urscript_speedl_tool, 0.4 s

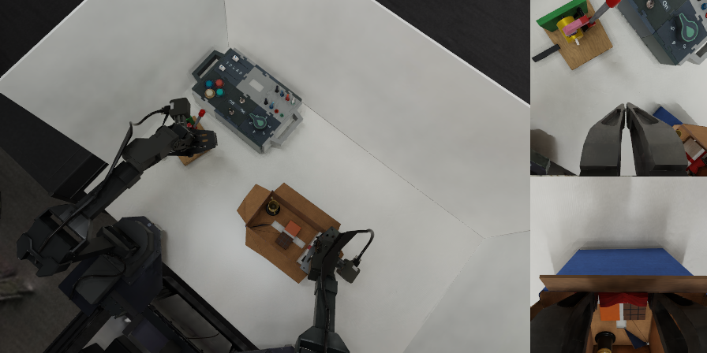R 165 1178 29, 0 100 0, -62 0 -79, 52. L -176 1016 310, 16 97 20, 98 -18 7, 0. Camera 1269, 1 98 22, 100 -1 0

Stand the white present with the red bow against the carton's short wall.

speedl(in_tool([0.001, 0.000, 0.022, 0.00, 0.00, 0.00]), a=5) # right
rq_move(105) # right
speedl(in_tool([0.000, 0.000, 0.000, 0.00, 0.00, 0.00]), a=5) # left
rq_move(253) # left
